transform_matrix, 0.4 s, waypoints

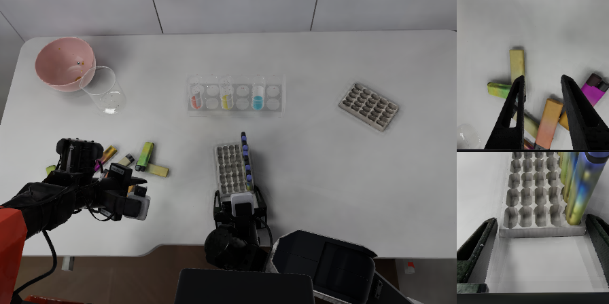R 277 10 14, 92 14 -36, 14 -99 -2, 77. L 265 215 67, 31 -51 -80, -84 24 -48, 30. Camera 8 -15 868, 40 5 -92, 3 -100 -4
right matrix: 0.358 0.143 0.923 0.277 0.037 -0.990 0.139 0.010 0.933 -0.015 -0.360 0.014; gripper: 0.077
left matrix: -0.441 -0.844 0.306 0.265 -0.823 0.244 -0.513 0.215 0.359 -0.478 -0.802 0.067; gripper: 0.030

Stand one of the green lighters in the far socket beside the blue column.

right gripper: 0.066
left matrix: -0.597 -0.758 0.263 0.269 -0.802 0.557 -0.214 0.330 0.016 -0.339 -0.941 0.066
